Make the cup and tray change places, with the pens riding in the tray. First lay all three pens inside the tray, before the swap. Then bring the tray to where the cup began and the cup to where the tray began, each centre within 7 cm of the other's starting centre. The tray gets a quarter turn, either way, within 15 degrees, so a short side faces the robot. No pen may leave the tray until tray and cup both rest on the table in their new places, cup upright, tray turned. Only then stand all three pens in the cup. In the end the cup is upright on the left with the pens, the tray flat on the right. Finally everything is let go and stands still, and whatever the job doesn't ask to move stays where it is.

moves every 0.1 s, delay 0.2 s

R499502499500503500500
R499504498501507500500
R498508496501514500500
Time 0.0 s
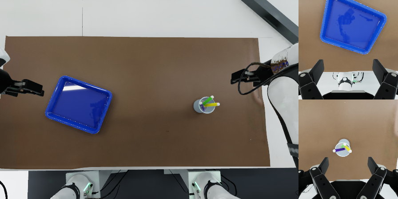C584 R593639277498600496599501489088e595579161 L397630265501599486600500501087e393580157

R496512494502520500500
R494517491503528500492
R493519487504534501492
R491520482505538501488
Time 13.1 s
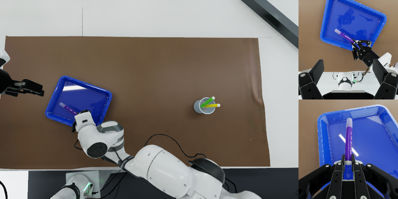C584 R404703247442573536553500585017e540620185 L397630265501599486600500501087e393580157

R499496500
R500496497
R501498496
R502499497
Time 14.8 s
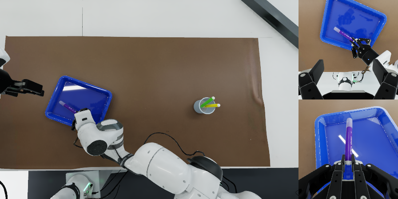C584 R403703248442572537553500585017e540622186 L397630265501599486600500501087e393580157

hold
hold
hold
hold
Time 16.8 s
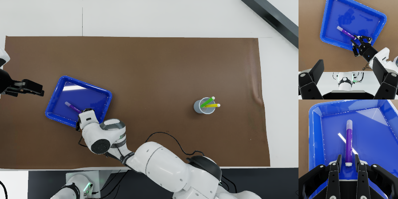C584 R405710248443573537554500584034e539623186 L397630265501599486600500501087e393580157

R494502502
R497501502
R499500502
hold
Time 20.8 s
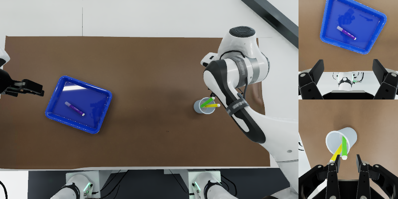C584 R583680275513591461498540592040e596592187 L397630265501599486600500501087e393580157

R500497490492494506500
R501497490492494506500
R503498491493494506500
R501499490493494506500
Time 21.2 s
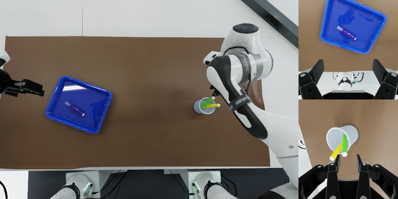C584 R585679275513590458497543590040e596594189 L397630265501599486600500501087e393580157

R498499489494494506500
R496499489494494505500
R494498488495495505500
R494498488495495505500
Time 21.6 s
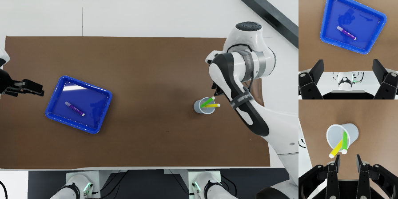C584 R587679276512589457496544590040e597595190 L397630265501599486600500501087e393580157

R494498488495495505500
R493498490496496505500
R493499493497497504500
R493499495498499503500
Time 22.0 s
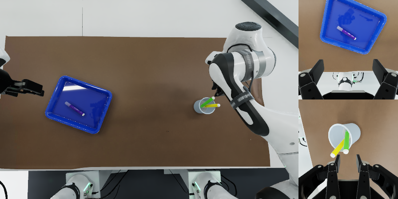C584 R587679274512588455493546588040e597595190 L397630265501599486600500501087e393580157

R496500497
R498500499
hold
hold
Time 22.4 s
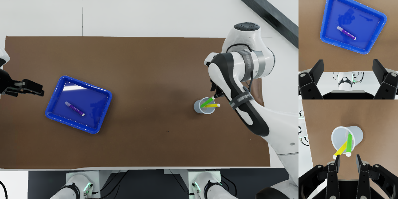C584 R585679273511588453490548587040e597595190 L397630265501599486600500501087e393580157

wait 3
R501505499502500495500
R503510497503500489500
R506519493504500485500
R509527490505500481500
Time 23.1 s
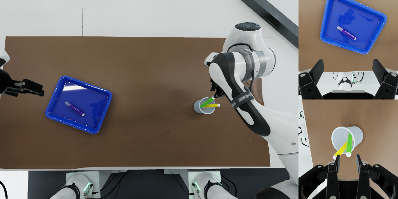C584 R585679272510588453490548587040e597595190 L397630265501599486600500501087e393580157

R510529487505499484500
R512527486504499488500
R514519487504499491500
R515512489504499493500
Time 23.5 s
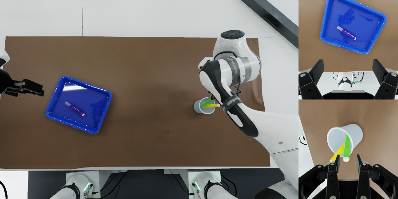C584 R585686271519587454495548588040e596595190 L397630265501599486600500501087e393580157

R514505492504500494500
R513500494505500494500
R513497495505500494500
R512496496504499494500
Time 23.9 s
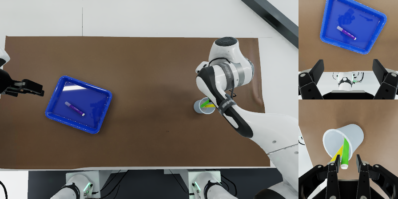C584 R586692268521586453496548587040e596594190 L397630265501599486600500501087e393580157

R511496496504499494460
R511497496504499494460
R509498496503500495461
R506499496502500497476
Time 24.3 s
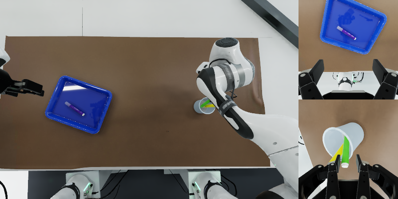C584 R587691268522586455497547588032e595593189 L397630265501599486600500501087e393580157

R503500497501500498484
R500501499500499499484
R499502500500499499484
R498502501
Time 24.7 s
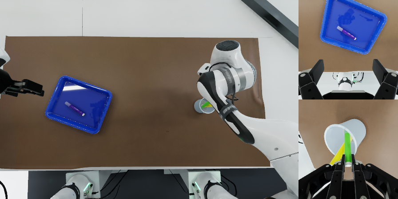C584 R589690267525587457498545589016e595591186 L397630265501599486600500501087e393580157

R499501502
R499500502
R500500502
R501489503
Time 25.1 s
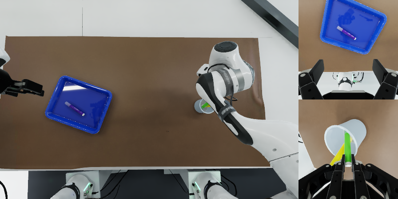C584 R589691267526587457498545589016e595591186 L397630265501599486600500501087e393580157

R503478504
R506458505
R508441505
R506426505
R503419505
R494425503498499503490
